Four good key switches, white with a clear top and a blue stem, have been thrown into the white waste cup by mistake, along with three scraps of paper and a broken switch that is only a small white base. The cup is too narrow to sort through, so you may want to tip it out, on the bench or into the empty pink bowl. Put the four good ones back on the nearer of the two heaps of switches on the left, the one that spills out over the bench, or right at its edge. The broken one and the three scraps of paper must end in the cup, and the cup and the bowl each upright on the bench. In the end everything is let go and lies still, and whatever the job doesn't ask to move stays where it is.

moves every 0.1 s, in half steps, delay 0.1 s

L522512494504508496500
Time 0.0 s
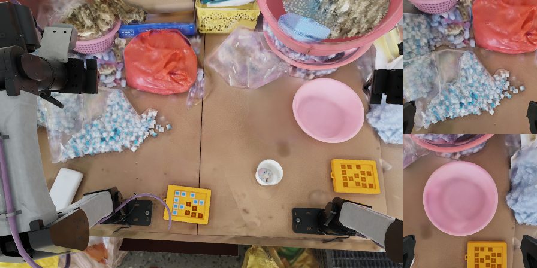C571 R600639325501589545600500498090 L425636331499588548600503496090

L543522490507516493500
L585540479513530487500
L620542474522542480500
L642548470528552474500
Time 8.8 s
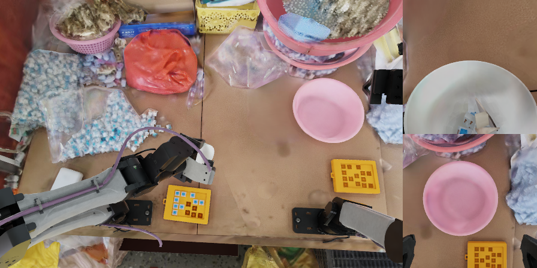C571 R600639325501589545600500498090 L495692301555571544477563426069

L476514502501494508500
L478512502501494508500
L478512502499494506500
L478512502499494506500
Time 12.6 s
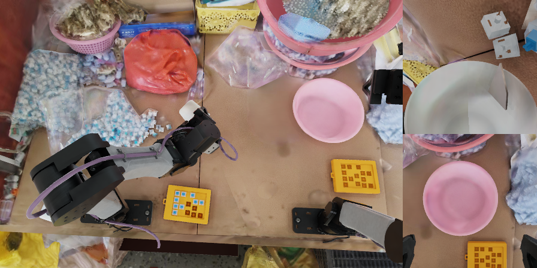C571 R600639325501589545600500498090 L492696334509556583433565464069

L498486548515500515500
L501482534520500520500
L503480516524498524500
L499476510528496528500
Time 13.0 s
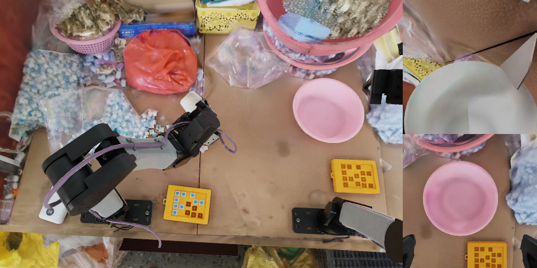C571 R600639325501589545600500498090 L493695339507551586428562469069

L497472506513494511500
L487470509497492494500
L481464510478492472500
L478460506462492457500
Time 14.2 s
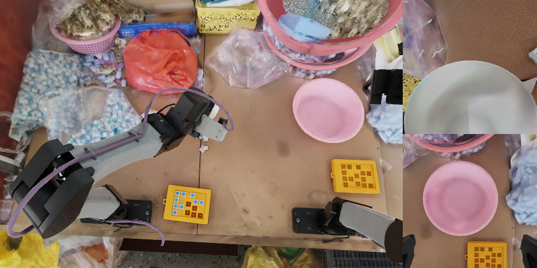C571 R600639325501589545600500498090 L504687330543572554466568436069

L593504392432494436500
L593506394432494436500
L593512394430494436500
L594514398430494436500
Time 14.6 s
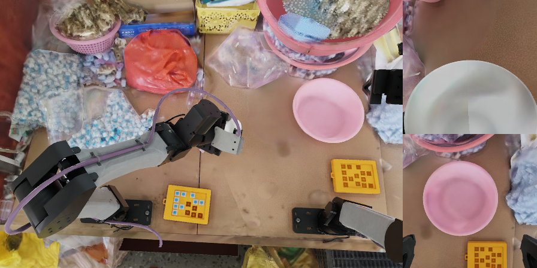C571 R600639325501589545600500498090 L518688314565568532484554417069

L596508402432494436500
L598496405434494433500
L601486409436494431500
L601478415436494429500
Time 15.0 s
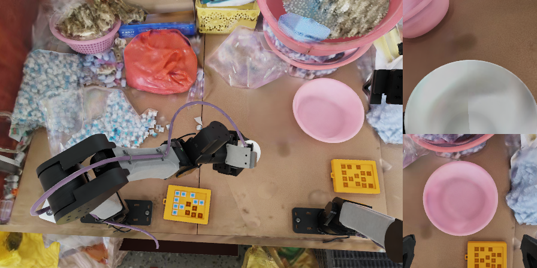C571 R600639325501589545600500498090 L532694298582556513496528404069

L585478433444494436500
L568478452453494442500
L542484474470492456500
L527494488483494469500
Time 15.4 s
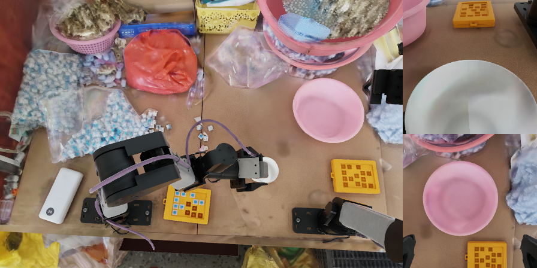C571 R600639325501589545600500498090 L544698289593536504502505400069

L512508495490496481500
L504520500495496488500
L500518502496496494500
L498518500494496501500
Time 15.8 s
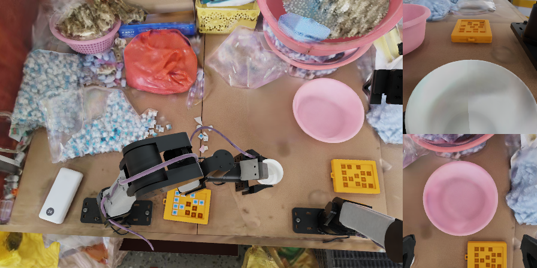C571 R600639325501589545600500498090 L546698288596526504503503400069

L496518500495496506500
L496520500495496506500
L496520500495496508500
L496520500495496506500
L496520500495496508500
L496520500495496508500
L496520500495496508500
L496520500495496508500
L496520500495496508500
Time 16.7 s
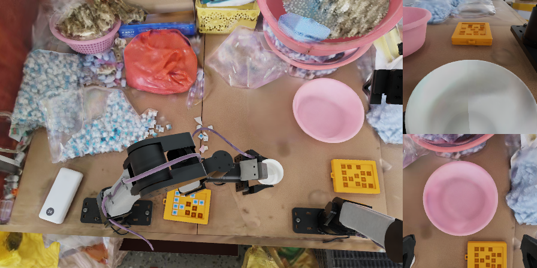C571 R600639325501589545600500498090 L546698288597526504503502400069

L494520501495498508500
L494518501497498506500
L494518501497500506500
L494518501497500506520
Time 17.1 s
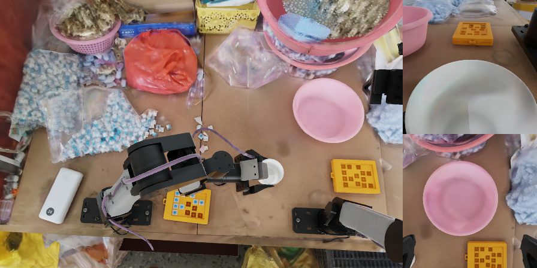C571 R600639325501589545600500498090 L546698288597526504504502400069

L494518501497500506520
L494514501497500506513
L498504500
hold
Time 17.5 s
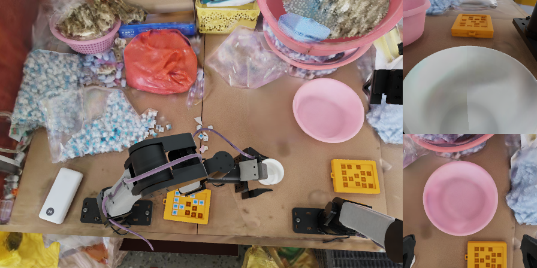C571 R600639325501589545600500498090 L545701288595530504504500400088

L500492502
L480472502502500502500
L458452502503500508500
L422420509502500520500
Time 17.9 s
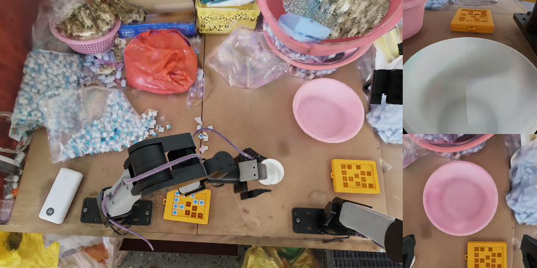C571 R600639325501589545600500498090 L542702287594535503504498400088

L401396518502500526500
L399426535500496548495
L401486535492496573495
L403546534484496594490
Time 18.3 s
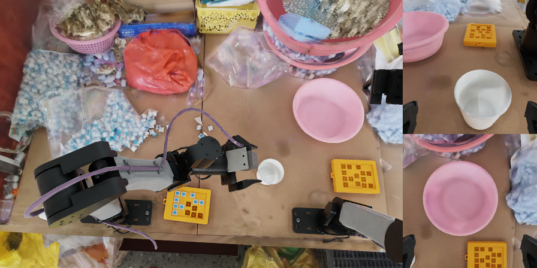C571 R600639325501589545600500498090 L532680293590542509509503400084

L395568539479494602490
L385564542481492602490
L383548544482492598490
L383544544482492598490
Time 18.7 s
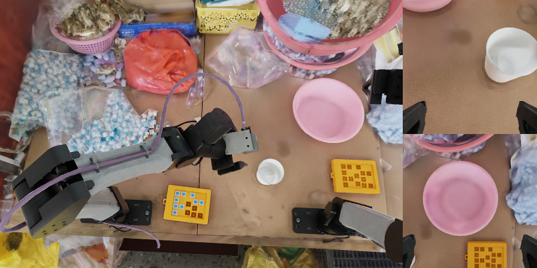C571 R600639325501589545600500498090 L522684303563577508514499401069

L379540544482492598490
L381530540484492592490
L383522540485494588490
L398512529488496571490
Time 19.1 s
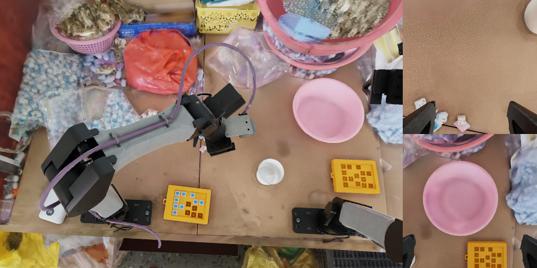C571 R600639325501589545600500498090 L511689312524597504520499402054

L413506519491496559490
L432500506493498541490
L448496502494500529490
L462496501496500518490
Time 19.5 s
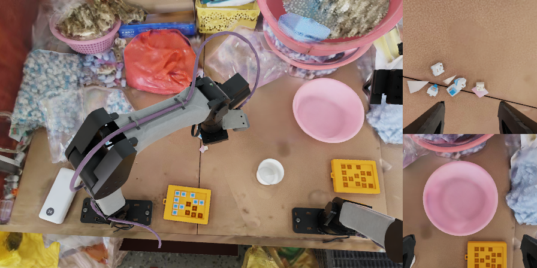C571 R600639325501589545600500498090 L503690315503600502522501402039

L472494502497500512494
L480494504499500508500
L484494503
L486494503
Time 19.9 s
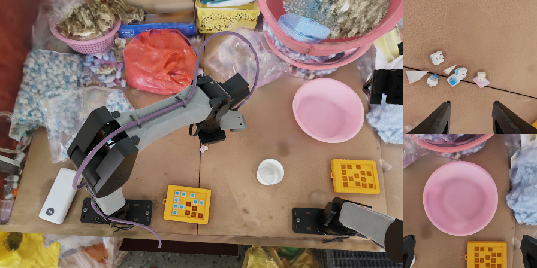C571 R600639325501589545600500498090 L501690315499600501522501402033

L488494503
L488494503
L488494503
L488494503
L488494503
L490496503
L492498501
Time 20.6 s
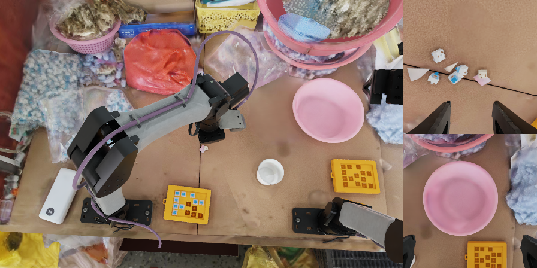C571 R600639325501589545600500498090 L500690315498600501522501402033

L496498500
hold
hold
hold
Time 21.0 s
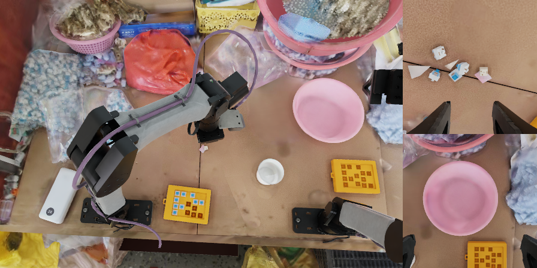C571 R600639325501589545600500498090 L500690315497600500522501402033

hold
L497520488486500497495
L496540474473500492495
L495558470471500492494
L497568464475500494500
L506550471485502493500
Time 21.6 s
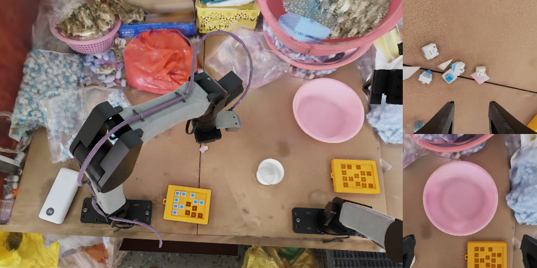C571 R600639325501589545600500498090 L498696313498600490523491403025

L510528481491502493500
L511512489497502492500
L509508489497502494500
L505508488
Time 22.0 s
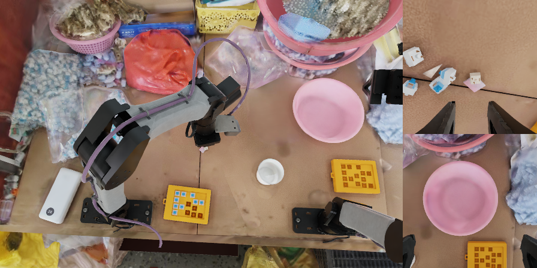C571 R600639325501589545600500498090 L499699313499599489522489403025

L503508486
L503508486
L503508486
L501508484
L501508484
L501508484
L503506486
L503506486
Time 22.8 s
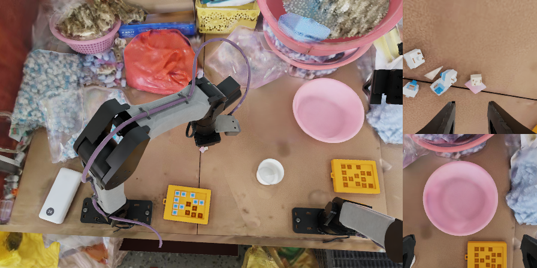C571 R600639325501589545600500498090 L499699313500599489522489403025

L503504488
L501504490
L501504490
L501504490
L501504490
L501504490
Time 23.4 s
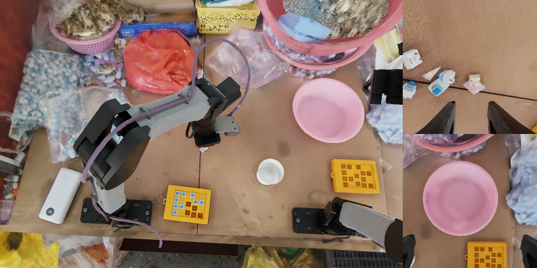C571 R600639325501589545600500498090 L499700312500599488522489403025

L501502492
L503500494
L501500494
L502500496
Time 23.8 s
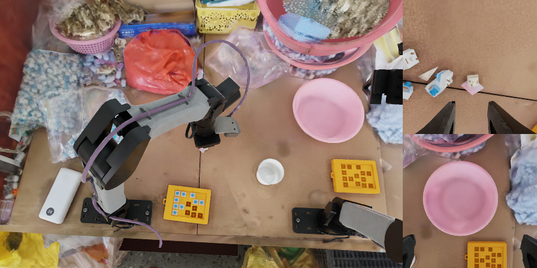C571 R600639325501589545600500498090 L499700312500599488522488403025

L502500496
L502498496
L502498496
L502498496
hold
L502498496
hold
L502498496508500501500
L504498496518502502500
L504496498533502505500
L506488505545500506500
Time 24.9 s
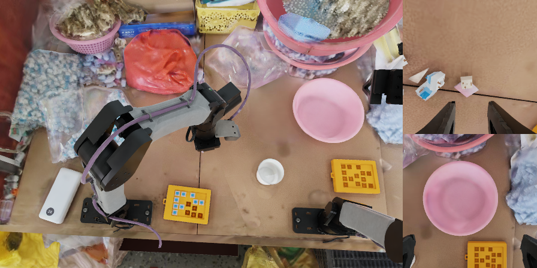C571 R600639325501589545600500498090 L499702309498600490519491402025

L505484516547498506500
L506486522545496504500
L502488526532494503500
L500490526522492502500
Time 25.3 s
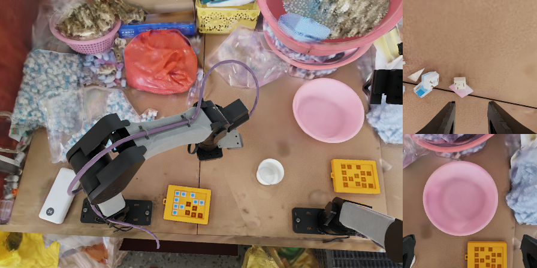C571 R600639325501589545600500498090 L500701307495600507516508402025

L500488524516492499500
L502488520512494499500
L501488516510494499500
L501488514510496499500
